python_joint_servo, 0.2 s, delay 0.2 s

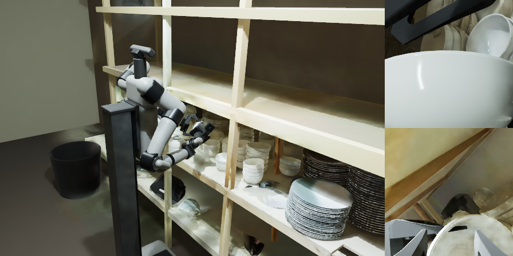R joints 44 30 -15 -138 45 -2 -33, 353 -10 269, 71 61 35, 66 -40 -64, 35. L joints -32 68 -74 -120 -26 -5 11, 364 45 224, 53 -77 -35, -54 1 -84, 88. Camera -761 -1414 906, 56 75 -34, 80 -60 0
right.servo_j([0.767, 0.516, -0.259, -2.403, 0.783, -0.041, -0.570])
right.gripper.move(0.035)
left.servo_j([-0.564, 1.182, -1.287, -2.096, -0.458, -0.085, 0.195])
left.gripper.move(0.088)

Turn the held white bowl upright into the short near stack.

right.servo_j([0.757, 0.536, -0.277, -2.394, 0.798, -0.072, -0.559])
right.gripper.move(0.036)
left.servo_j([-0.571, 1.183, -1.282, -2.100, -0.463, -0.084, 0.202])
left.gripper.move(0.047)
